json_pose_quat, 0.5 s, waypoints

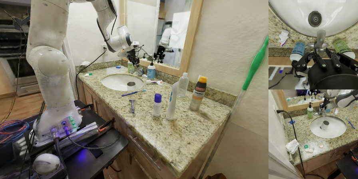R 676 121 112, 43 -7 -90, 14 99 -1, 46. Camera -101 -568 383, 66 60 -45, 68 -74 1
{"arm": {"position": [0.676, 0.121, 0.112], "rotation": [0.222, 0.068, 0.973, -0.020], "gripper": 0.046}}

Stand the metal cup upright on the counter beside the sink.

{"arm": {"position": [0.628, 0.128, 0.114], "rotation": [0.220, 0.120, 0.968, -0.024], "gripper": 0.050}}
